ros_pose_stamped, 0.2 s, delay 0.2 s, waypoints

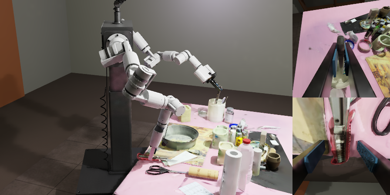R 169 -514 35, -25 9 -97, -35 -94 0, 60. L 642 -33 221, 61 -49 -62, -63 -78 -1, 9. Base. Camera 40 -2029 905, 6 94 -34, 100 -6 0
right_pose: {position: {x: 0.1693, y: -0.5142, z: 0.0350}, orientation: {x: -0.976, y: 0.175, z: 0.130, w: 0.024}}
right_gripper: {position: 0.0597}
left_pose: {position: {x: 0.6420, y: -0.0330, z: 0.2213}, orientation: {x: 0.848, y: -0.302, z: 0.411, w: 0.143}}
left_gripper: {position: 0.0088}
base: {forward: 0.0000, left: 0.0000, turn_left: 0.000}

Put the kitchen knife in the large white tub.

right_pose: {position: {x: 0.1693, y: -0.5142, z: 0.0310}, orientation: {x: -0.975, y: 0.175, z: 0.133, w: 0.024}}
right_gripper: {position: 0.0595}
left_pose: {position: {x: 0.6420, y: -0.0330, z: 0.2173}, orientation: {x: 0.849, y: -0.301, z: 0.411, w: 0.142}}
left_gripper: {position: 0.0000}
